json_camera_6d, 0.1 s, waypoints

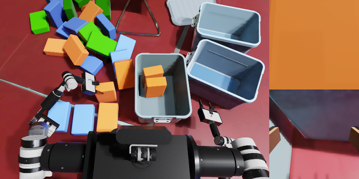R 493 97 1285, -1 -71 71, 93 26 27, 74. L -241 -8 1323, 57 26 78, 15 90 -41, 68. Camera 1406, 0 -41 -91
{"right": {"position": [0.493, 0.097, 1.285], "rotation": [0.376, -0.658, -0.652, 0.927, 0.260, 0.272], "gripper": 0.074}, "left": {"position": [-0.241, -0.008, 1.323], "rotation": [0.810, -0.344, -0.475, 0.146, 0.902, -0.406], "gripper": 0.068}}

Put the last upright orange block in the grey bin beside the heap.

{"right": {"position": [0.493, 0.097, 1.285], "rotation": [0.376, -0.658, -0.652, 0.927, 0.260, 0.272], "gripper": 0.074}, "left": {"position": [-0.241, -0.020, 1.295], "rotation": [0.809, -0.343, -0.477, 0.145, 0.903, -0.404], "gripper": 0.037}}
